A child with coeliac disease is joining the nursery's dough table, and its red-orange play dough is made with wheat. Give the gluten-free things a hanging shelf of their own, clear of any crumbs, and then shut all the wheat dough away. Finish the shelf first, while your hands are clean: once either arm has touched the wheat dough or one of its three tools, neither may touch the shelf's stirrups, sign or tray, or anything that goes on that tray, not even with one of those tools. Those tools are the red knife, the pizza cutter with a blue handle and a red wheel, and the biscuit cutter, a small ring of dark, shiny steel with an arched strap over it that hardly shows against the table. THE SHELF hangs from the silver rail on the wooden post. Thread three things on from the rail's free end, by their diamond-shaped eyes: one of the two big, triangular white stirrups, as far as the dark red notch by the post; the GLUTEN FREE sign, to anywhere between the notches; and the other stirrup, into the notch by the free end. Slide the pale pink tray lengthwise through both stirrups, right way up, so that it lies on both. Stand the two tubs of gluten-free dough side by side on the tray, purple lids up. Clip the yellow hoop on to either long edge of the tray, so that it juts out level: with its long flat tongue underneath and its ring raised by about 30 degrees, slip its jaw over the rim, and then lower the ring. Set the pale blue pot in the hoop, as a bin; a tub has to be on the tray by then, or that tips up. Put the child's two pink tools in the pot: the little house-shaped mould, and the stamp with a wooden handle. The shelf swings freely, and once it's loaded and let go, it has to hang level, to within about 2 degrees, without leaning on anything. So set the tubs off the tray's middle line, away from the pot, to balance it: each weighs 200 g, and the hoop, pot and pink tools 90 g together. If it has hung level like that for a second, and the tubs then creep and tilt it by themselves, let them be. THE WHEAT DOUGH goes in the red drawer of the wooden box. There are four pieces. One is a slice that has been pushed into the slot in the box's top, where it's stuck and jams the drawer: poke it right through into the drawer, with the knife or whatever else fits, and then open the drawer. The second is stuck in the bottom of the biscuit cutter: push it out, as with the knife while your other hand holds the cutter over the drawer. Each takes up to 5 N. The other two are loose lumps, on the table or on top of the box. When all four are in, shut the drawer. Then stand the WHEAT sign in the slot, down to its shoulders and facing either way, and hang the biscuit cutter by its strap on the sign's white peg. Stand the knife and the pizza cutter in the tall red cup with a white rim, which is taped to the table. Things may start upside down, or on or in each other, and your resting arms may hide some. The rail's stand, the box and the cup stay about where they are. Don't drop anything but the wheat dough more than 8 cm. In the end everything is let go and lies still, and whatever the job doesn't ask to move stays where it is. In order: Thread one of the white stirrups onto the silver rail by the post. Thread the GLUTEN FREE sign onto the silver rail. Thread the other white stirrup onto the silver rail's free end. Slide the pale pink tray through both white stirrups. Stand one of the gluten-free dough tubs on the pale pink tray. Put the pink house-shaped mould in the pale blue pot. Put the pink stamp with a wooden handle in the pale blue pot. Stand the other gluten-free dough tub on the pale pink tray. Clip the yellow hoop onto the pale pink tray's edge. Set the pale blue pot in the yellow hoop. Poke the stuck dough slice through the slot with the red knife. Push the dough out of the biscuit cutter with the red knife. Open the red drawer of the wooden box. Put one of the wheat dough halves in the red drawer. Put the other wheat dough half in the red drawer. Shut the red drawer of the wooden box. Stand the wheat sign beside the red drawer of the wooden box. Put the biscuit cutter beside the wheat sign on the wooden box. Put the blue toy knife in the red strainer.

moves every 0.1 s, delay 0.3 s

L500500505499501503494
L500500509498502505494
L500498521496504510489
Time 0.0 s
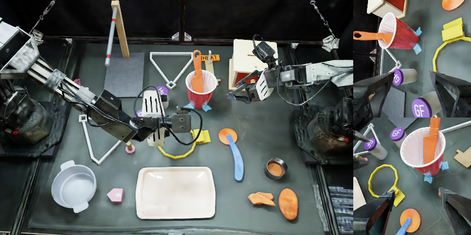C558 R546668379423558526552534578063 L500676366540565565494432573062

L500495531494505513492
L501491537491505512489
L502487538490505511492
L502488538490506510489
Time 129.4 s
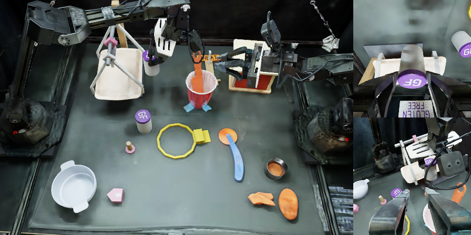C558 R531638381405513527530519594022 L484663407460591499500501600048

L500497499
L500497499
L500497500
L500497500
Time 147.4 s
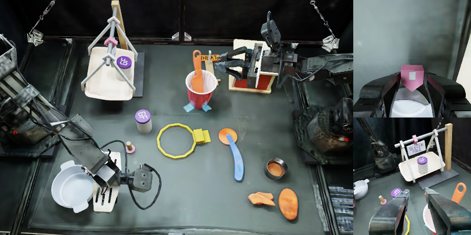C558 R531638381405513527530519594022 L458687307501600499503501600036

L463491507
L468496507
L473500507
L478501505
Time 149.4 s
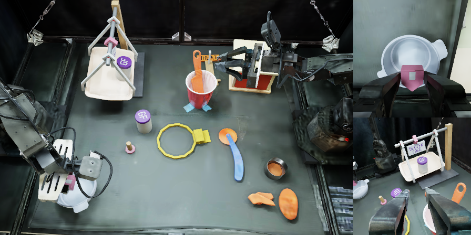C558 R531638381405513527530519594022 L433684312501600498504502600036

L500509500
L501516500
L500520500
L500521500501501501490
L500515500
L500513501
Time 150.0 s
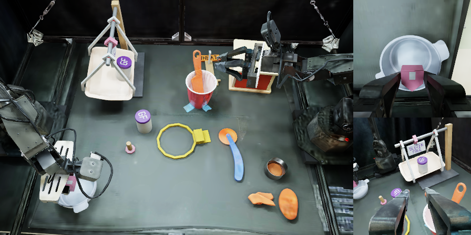C558 R531638381405513527530519594022 L433688312501600497504502600036

L500512501
L500512500
L500511500
L500511501
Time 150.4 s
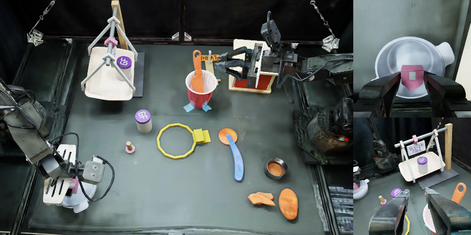C558 R531638381405513527530519594022 L433692312501600498504502600036

L500510501
L499509501
L499507501
L499505501
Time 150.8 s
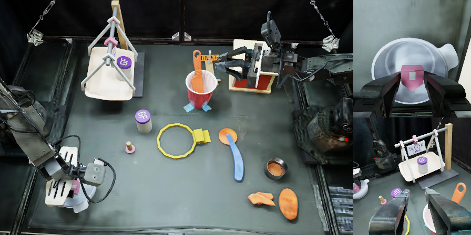C558 R531638381405513527530519594022 L433694312501600498505502600036

L499504501
L499503501
L500503501
L500503501
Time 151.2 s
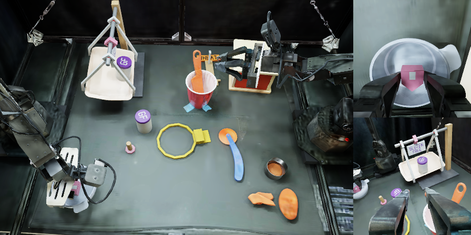C558 R531638381405513527530519594022 L433696312501600498505502600036

L500502501
hold
hold
hold
L500500500500500500514
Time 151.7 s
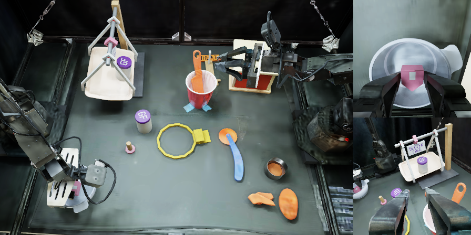C558 R531638381405513527530519594022 L433696312501600498505502600036

L500500500500500500511
L500500500500500500508
hold
hold
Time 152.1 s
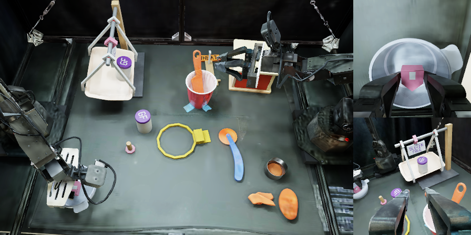C558 R531638381405513527530519594022 L433696312501600498505502600045

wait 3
L500496500
L500493500
L500484500
L502476498
L506469498498501499500
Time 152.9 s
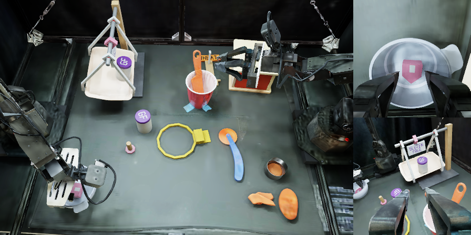C558 R531638381405513527530519594022 L432696313500600499505501600045

L509467500498502499500
L519469510498505499492
L527472518499508498492
L528478518499506498495
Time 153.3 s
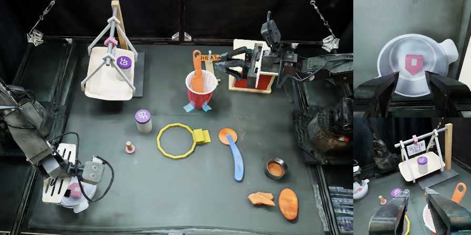C558 R531638381405513527530519594022 L432688313499600500508501600045

L529483519499507498494
L531486522499508498494
L535488525499508498500
L526491517499504498500
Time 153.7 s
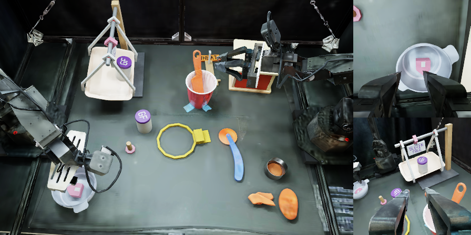C558 R531638381405513527530519594022 L440682320499600500519500598036

L526494518500505498500
L529495521500508498500
L534495527500508498500
L526495521500504498500
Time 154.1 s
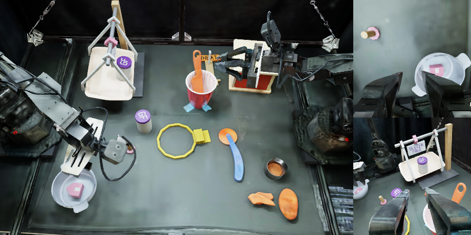C558 R531638381405513527530519594022 L448680327499600499529501596033

L524498519500505499500
L524501518500507499500
L526501519499506498500
L523500517499504498500
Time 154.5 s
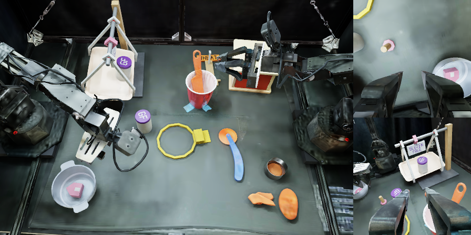C558 R531638381405513527530519594022 L458681336500600500540500592033

L520499513499503498500
L514497507
L512498506499501498500
L512499505499502498500
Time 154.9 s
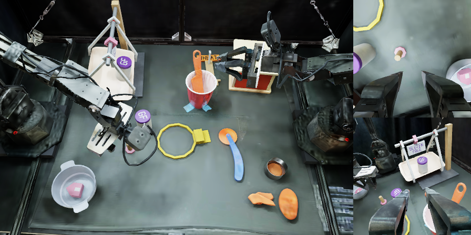C558 R531638381405513527530519594022 L463682342499600500546500589033

L512500506
L512499505499501498500
L511499505499501498500
L511499505499501499500
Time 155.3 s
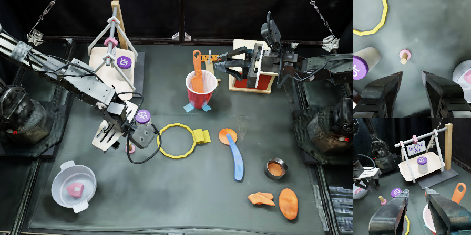C558 R531638381405513527530519594022 L465683344499600500549500587033

L510498505499501498500
L509497503
L507496501
L506496500
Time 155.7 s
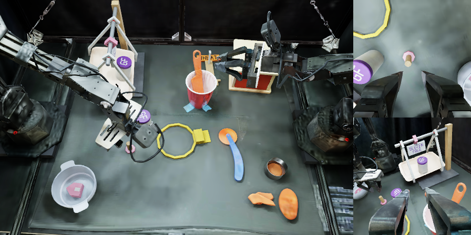C558 R531638381405513527530519594022 L467685346499600500551501586033

L506496500
L506495500
L505497501
L503498500
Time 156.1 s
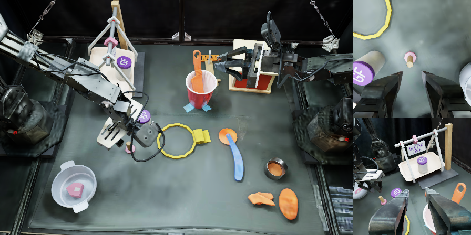C558 R531638381405513527530519594022 L468685346500600500552500586033

L502499500
hold
hold
hold
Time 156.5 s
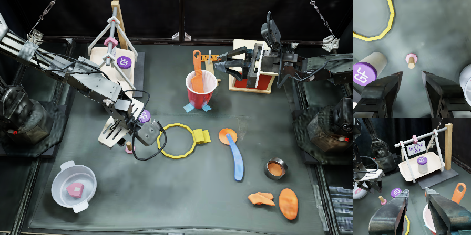C558 R531638381405513527530519594022 L468684346501600499551500586033

hold
L500505500
L500510500
L500516500
L497520501
L496521501
L496516501
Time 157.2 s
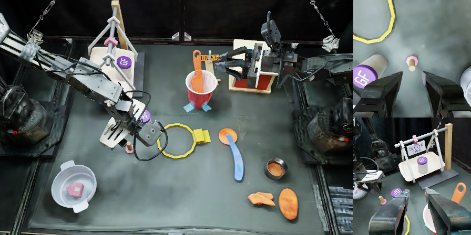C558 R531638381405513527530519594022 L470686346502600499551500586033

L496514501
L495513502
L495512502
L495511502
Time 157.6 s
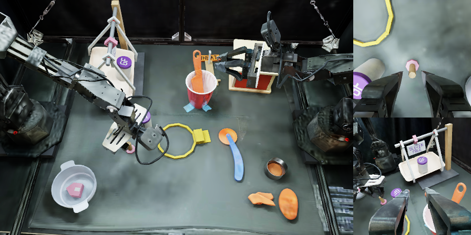C558 R531638381405513527530519594022 L470691345502600499551500586033

L495510502501500501500
L495509501
L495509502
L495507501
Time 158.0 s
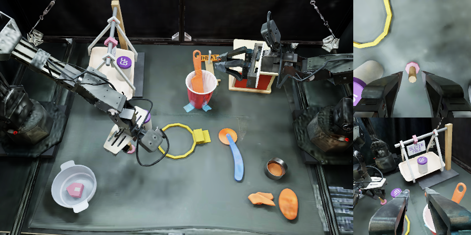C558 R531638381405513527530519594022 L470694346503600499551500586033

L494505501
L494504501
L494503501
L494503501
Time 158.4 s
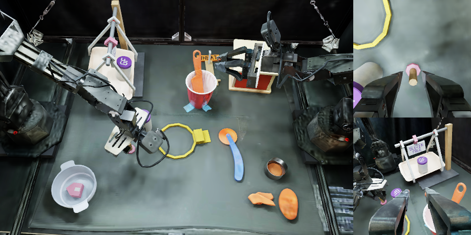C558 R531638381405513527530519594022 L471696346503600499551499586033

L494503501
L496502501
L497501500
hold
hold
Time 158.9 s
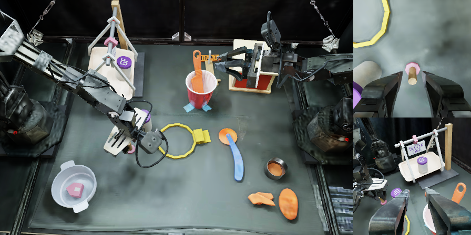C558 R531638381405513527530519594022 L469696346502600499551500586033

hold
hold
hold
hold
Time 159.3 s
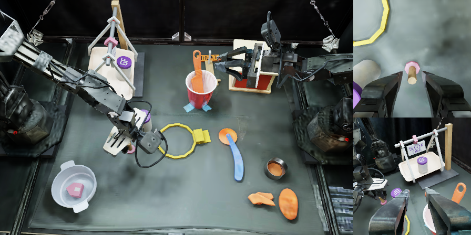C558 R531638381405513527530519594022 L469696346501600499551500586033

L501499500500500499468
L501499500500500499468
L501499500500500499482
L501499499500500499488
L501499499500500499488
L500500500500500500488
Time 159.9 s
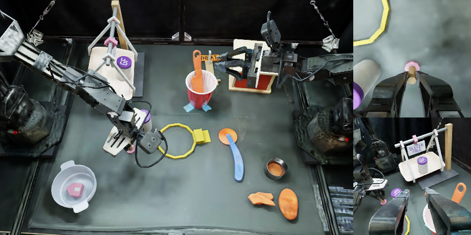C558 R531638381405513527530519594022 L469697346502600500551500586014

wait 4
L500496500
L500492500
L498480497500499500490
L497470493499497500490
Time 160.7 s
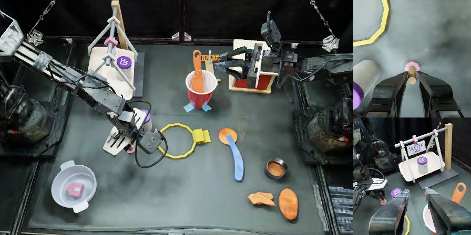C558 R531638381405513527530519594022 L469696346502600500551499586014

L489464479498491499490
L481463467497486500490
L477471462498487500490
L477480464498489501490
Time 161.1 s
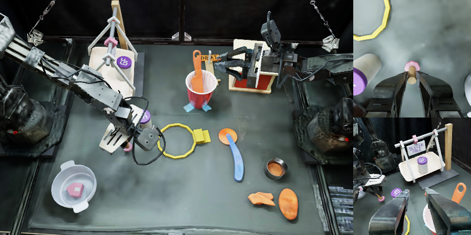C558 R531638381405513527530519594022 L466688344501600499546500589014

L478485467498489501490
L485491477499493501490
L483494477500493501490
L480495475500491501490
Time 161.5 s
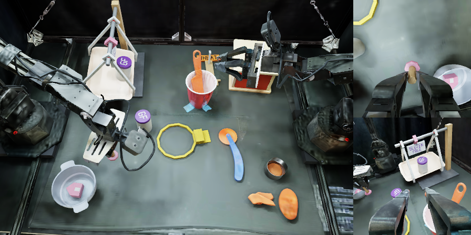C558 R531638381405513527530519594022 L457680331500600497530503595014

L477495472499491501490
L481498479500494501490
L485501484500494501490
L487503486501493500490
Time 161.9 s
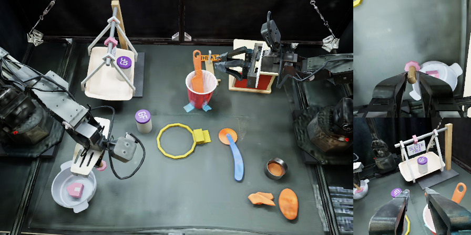C558 R531638381405513527530519594022 L450677321500600496518504598014

L488504487501494500490
L490504489501496500490
L493503492501497500490
L494503493501497500490
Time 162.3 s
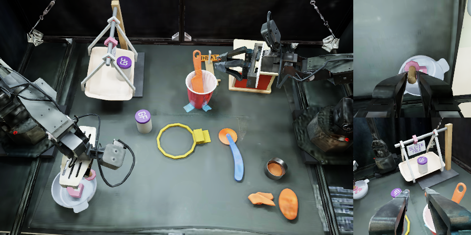C558 R531638381405513527530519594022 L445677315500600496510504599014

L495503496
L496504496501498500490
L496506496502497500490
L496507496502497500490
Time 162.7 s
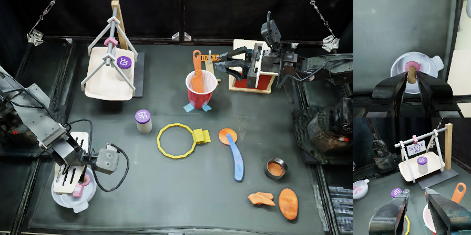C558 R531638381405513527530519594022 L443678313501600496506503600014

L497507497
L498506499
L499505501
L500505501
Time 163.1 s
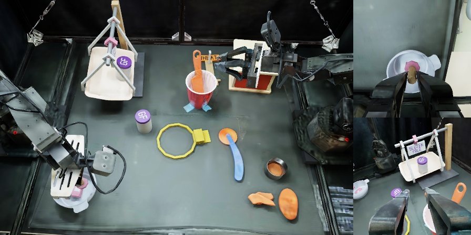C558 R531638381405513527530519594022 L442678311502600497503503600014

L500505502
L500505502
L500504501
L500502500
